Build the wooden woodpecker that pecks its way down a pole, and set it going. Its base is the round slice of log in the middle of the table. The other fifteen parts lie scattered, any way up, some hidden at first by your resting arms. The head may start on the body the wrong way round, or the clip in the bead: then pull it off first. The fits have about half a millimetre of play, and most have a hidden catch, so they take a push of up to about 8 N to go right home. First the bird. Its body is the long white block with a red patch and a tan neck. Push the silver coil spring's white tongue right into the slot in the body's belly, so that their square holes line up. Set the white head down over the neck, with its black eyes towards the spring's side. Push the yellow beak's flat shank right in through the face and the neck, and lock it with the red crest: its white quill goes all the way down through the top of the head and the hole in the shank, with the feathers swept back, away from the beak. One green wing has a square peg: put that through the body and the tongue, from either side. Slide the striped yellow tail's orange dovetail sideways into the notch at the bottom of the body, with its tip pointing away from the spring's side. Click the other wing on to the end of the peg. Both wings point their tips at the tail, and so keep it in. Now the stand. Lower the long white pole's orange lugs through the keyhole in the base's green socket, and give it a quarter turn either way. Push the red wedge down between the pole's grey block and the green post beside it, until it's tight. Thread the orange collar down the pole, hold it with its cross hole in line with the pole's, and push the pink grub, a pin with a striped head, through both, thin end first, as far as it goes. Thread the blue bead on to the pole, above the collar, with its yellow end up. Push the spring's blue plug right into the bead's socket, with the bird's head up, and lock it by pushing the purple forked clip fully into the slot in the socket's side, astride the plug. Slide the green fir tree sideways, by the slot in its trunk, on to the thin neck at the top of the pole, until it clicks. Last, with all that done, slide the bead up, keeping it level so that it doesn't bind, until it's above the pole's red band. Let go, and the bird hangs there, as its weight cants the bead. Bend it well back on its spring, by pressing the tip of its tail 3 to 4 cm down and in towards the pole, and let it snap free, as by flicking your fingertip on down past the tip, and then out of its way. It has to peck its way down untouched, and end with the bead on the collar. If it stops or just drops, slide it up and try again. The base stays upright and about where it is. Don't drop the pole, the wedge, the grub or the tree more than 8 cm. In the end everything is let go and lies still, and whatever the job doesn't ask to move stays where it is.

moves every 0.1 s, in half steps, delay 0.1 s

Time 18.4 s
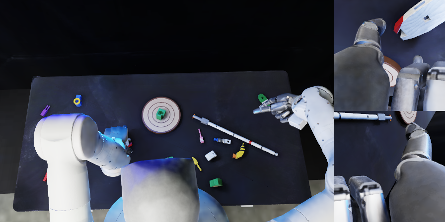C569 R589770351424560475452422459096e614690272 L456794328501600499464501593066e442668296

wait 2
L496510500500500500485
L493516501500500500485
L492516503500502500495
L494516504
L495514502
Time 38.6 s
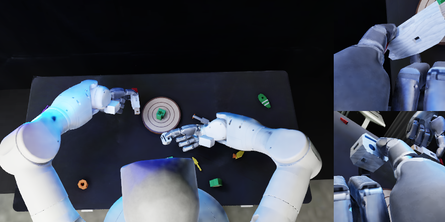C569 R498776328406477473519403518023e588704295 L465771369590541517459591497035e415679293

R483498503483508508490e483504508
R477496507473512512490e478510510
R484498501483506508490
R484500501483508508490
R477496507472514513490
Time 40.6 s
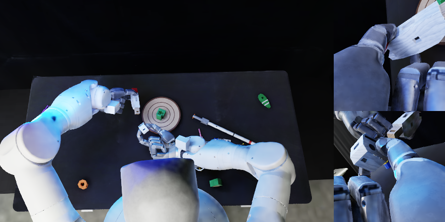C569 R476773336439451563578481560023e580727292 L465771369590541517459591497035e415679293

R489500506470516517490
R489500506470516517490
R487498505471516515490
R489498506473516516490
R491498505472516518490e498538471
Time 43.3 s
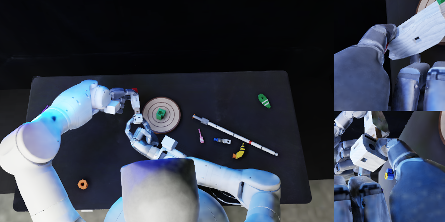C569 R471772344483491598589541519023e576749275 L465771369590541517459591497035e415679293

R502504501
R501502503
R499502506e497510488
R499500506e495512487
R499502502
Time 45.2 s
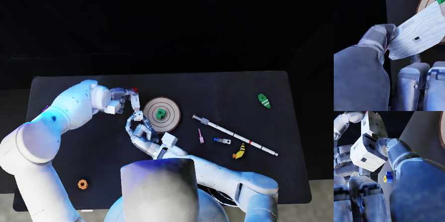C569 R471773348483492598589541519023e574751273 L465771369590541517459591497035e415679293

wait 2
R500500504
R498498510
R499498511
R499498511
R498498510
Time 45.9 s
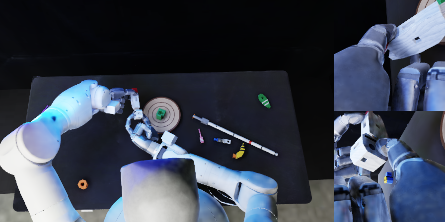C569 R471773350483492598589541519023e573751273 L465771369590541517459591497035e415679293

R498500508
R499500506
R499498506e495508491
R498498508e495508491
R498500508
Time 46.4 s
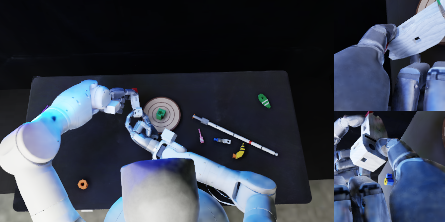C569 R470772351483492598589541519023e572752273 L465771369590541517459591497035e415679293

R498500508
R499498506
R500498509
R500500509
R501500507 L502500496
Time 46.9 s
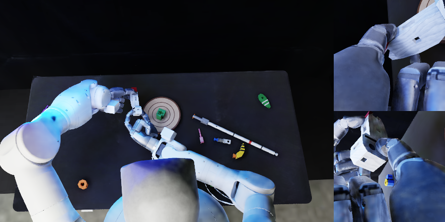C569 R470772353483491598589541519023e571752273 L465771370589541518459591497035e415679293

R502498510 L503500495
R503500508e497506492 L505502494
R504500506e498508490 L505502494
R505500504 L506502492
R505500504 L506502492
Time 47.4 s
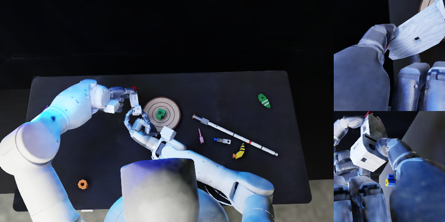C569 R469772353482491598589542520023e570753272 L464771370589541519459591498035e415679293

R504502506 L506504492
R504502506 L506504492
R505500504 L506502492
R505500504 L506502492
R505500504 L506502492
R505500504 L506502492
R504500506 L506502492
R504500506 L506502492
R505500504 L506504492
R504500502 L506504492
R504502500 L506502492
R505502498 L505502494
R504500495 L503502493
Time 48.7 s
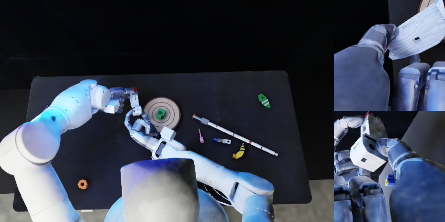C569 R469772353482492598589542520022e570753272 L465771370589541518459591498035e415679293

R503500497 L503502495
hold
hold
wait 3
R502500501498500499520
R502500501498500499520
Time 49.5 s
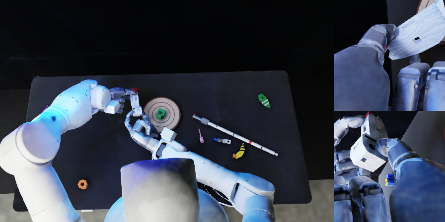C569 R470772352483492598589542519023e571753272 L465771369590541517459591497035e415679293

R502500501500500500514
hold
hold
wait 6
R501502494
R502502490
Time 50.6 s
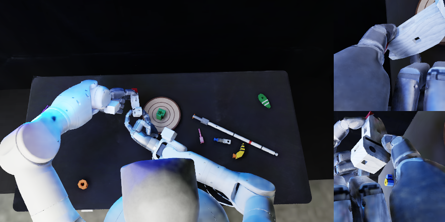C569 R470772352483492598589542519036e571753272 L465771369590541517459591497035e415679293

R503502488
R502502490
R502502492
R502500492
R502502492
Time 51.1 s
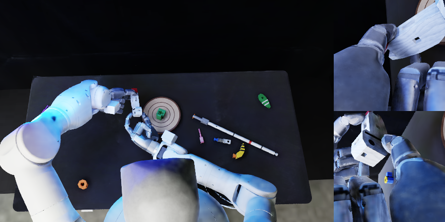C569 R470772349482492598589542519036e572754270 L465771369590541517459591497035e415679293

R503502493
R503500493e500508487
R501502494e500510487
R499502493
R501500494
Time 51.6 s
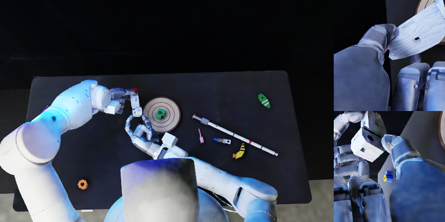C569 R471773347482492598589542519036e573755268 L465771369590541517459591497035e415679293

R503502493
R503502493
R503502495
R501502494
R501500494
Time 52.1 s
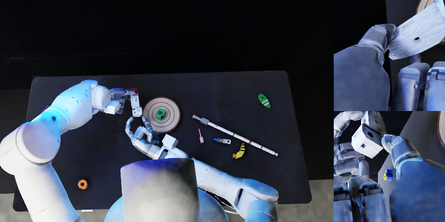C569 R471773346482492598589542519036e574755267 L465771369590541517459591497035e415679293

hold
hold
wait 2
R492498494504496495500e498498504
R468494474517484486500e498492514
R443490447531470475500e498484528
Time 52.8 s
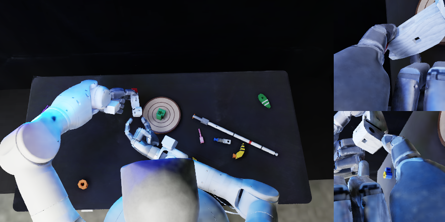C569 R469772343479489597590538524036e574754268 L465771369590541517459591497035e415679293

R430496426543460465500e499478535
R432508414550456459500e498474539
R444522411550456459500e499472537
R462530419545460464500e500472533
R477530439536470470500e501476527
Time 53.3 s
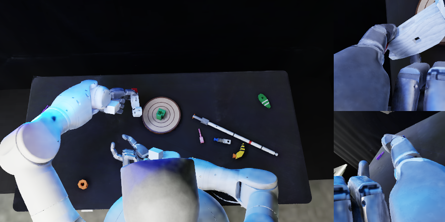C569 R453775322438467571577489563036e574749276 L465771369590541517459591497035e415679293

R490522465522482481500e500486515
R497508488508492493500e499494506
hold
hold
hold
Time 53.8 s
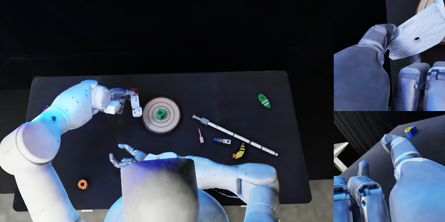C569 R451779315426466558567471568036e574745280 L465771369590541517459591497035e415679293

hold
R498500499502500501500e500500500
R497500497508498497500e499498502
R495500491514494493500e499494506
R493504490520490489500e499490511
R494504489527488484500e498486514
R494506489533488482500e499484517
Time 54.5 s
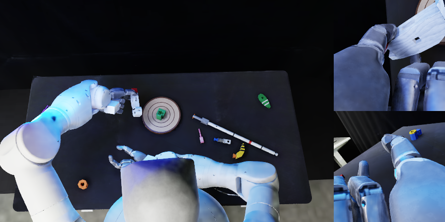C569 R450779313420464549561458568036e574744282 L465771369590541517459591497035e415679293

R494508489538486480500e496482518
R496510489543484478500e497478521
R497510492548484476500e496476522
R499512497553484476500e496474522
R503510503557482476500e495470524
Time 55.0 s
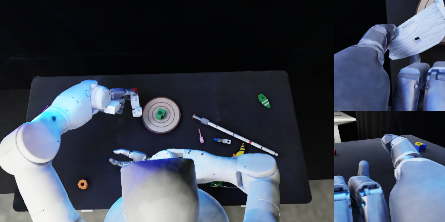C569 R449781310408468522539423550036e573738287 L465771369590541517459591497035e415679293

R506508507562482476500e495468524
R508506512565484477500e495468524
R508504517566482480500e494466522
R508498521568482481500e494464522
R511492525570482482500e494462522
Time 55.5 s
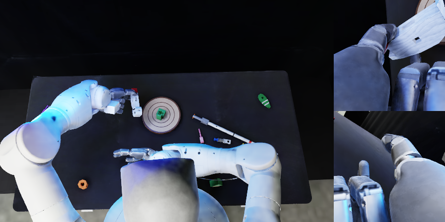C569 R451783313401486491514401498036e572729293 L465771369590541517459591497035e415679293

R509486524569480483500e495462520
R509482524569480488500e496462518
R508480521568480491500e494462517
R507478519566480491500e495462515
R505474513563478492500e496464514
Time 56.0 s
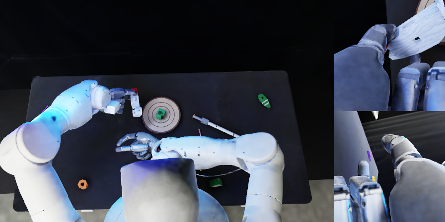C569 R453779319405513472508421439036e571719298 L465771369590541517459591497035e415679293

R505474509558478494500e497466512
R505474504553478496500e498468510
R505476503550478497500e497470507
R504480500545480499500e497472507
R503482497538482498500e497476505
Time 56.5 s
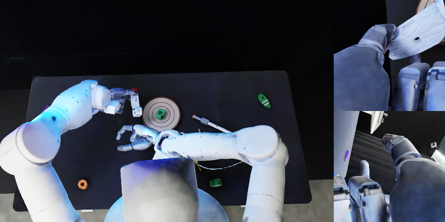C569 R455773321413534465521462410036e570710301 L465771369590541517459591497035e415679293

R504486495531484499500e498480504
R504488495524486500500e498484504
R502492496518490499500e499488502
R499496497510494498500e499494502
Re500498500
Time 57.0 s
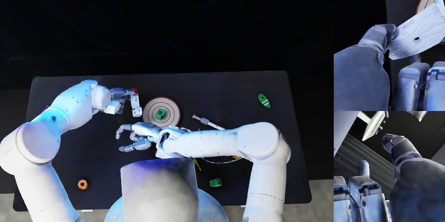C569 R456770320417544465531484406036e570706302 L465771369590541517459591497035e415679293

hold
hold
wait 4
R503500499502500501500e500500500
R505502498509496500500e500496500
R508504497517490497500e500492500
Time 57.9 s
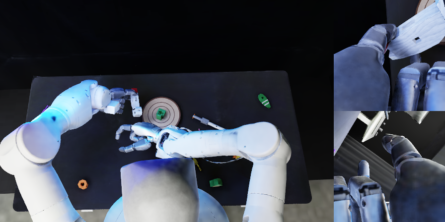C569 R456770320418545464533486407036e570705302 L465771369590541517459591497035e415679293

R513504495524486496500e499486502
R517506492531482494500e499482502
R522508490536478494500e499480502
R527510488540474494500e499476502
R533514486544470491500e499472502
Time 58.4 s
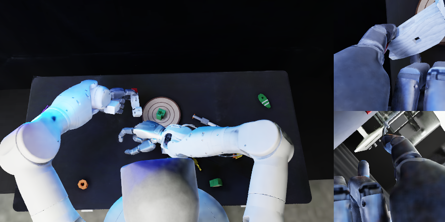C569 R461772318427559466548509413036e570701303 L465771369590541517459591497035e415679293

R539516483546466490500e499468502
R547520480547460489500e500466500
R556524479547456489500e500466500
R564526481545454488500e498464499
R573528481542452484500e499464497
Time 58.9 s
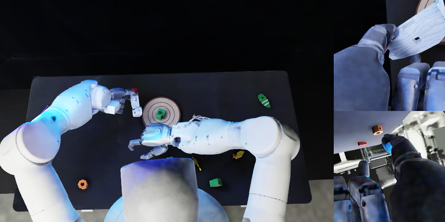C569 R474778313446580473577535447036e569692303 L465771369590541517459591497035e415679293

R583528483541450483500e502464496
R590528486538450484500e500464496
R595528491533450482500e500466496
R598526492529450480500e500468496
R600522498527454479500e499468493
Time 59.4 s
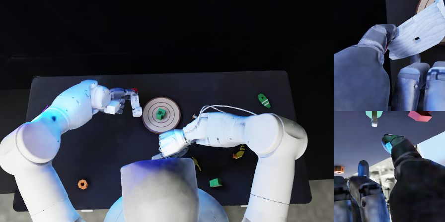C569 R498786309471595485596529502036e569683302 L465771369590541517459591497035e415679293

R600518502523456480500e499470493
R597512505518460480500e501474494
R588508505515464481500e501476494
R576504506512470483500e500480496
R563500507508476488500e500484496
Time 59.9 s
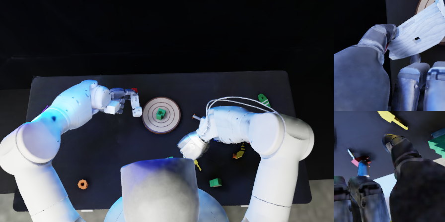C569 R524790310493600497590507542036e569676300 L465771369590541517459591497035e415679293

R547500504504482491500e499490497
R528500502503490495500e499494497
R509500500e500498500
hold
hold
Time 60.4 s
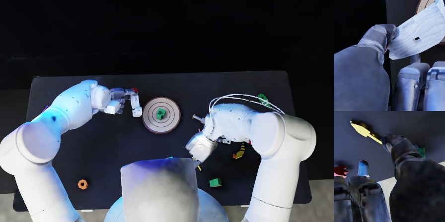C569 R532790311499600500585500552036e569674299 L465771369590541517459591497035e415679293

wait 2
R503504499498500499522
R503506499498500499522
R500508500500500500510
R500508500
R500506500
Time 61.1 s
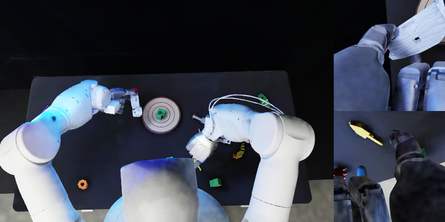C569 R532791311500600500585501552057e569675300 L465771369590541517459591497035e415679293

R500506500
R500508500e488502503
R500508500e488502503
R498506499
R500506500
